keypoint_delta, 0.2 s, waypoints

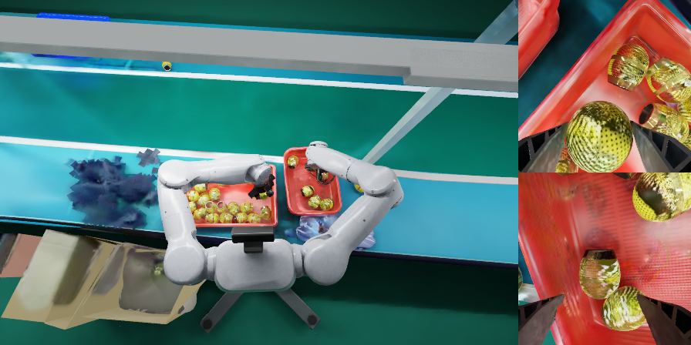R 296 1207 442, 26 96 8, -96 24 14, 66. L 10 1198 326, 13 98 -14, -75 0 -67, 54. Camera 1310, -1 94 34, 100 1 0

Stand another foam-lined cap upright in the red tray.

R504518508505498493497503493 L500520501522500518479500480
